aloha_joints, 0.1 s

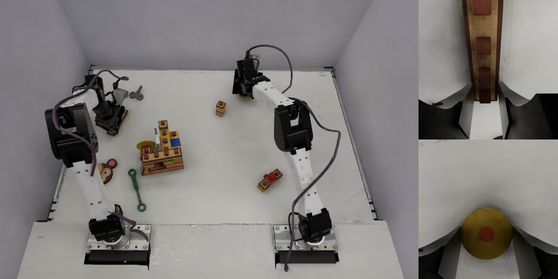R joints 17 149 123 -21 19 23, 613 -146 18, 70 -9 -71, -14 -99 -1, 63. L joints 13 123 88 -41 8 34, 416 401 16, 24 -8 -97, -32 -95 0, 31. Camera -167 21 965, 49 -1 -87, 0 -100 1
[0.229, 2.145, 1.540, -0.715, 0.140, 0.601, 0.34, 0.299, 2.609, 2.148, -0.360, 0.335, 0.393, 0.69]

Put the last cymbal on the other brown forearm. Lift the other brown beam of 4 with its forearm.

[0.232, 2.135, 1.535, -0.712, 0.144, 0.612, 0.00, 0.300, 2.609, 2.159, -0.381, 0.337, 0.397, 0.25]
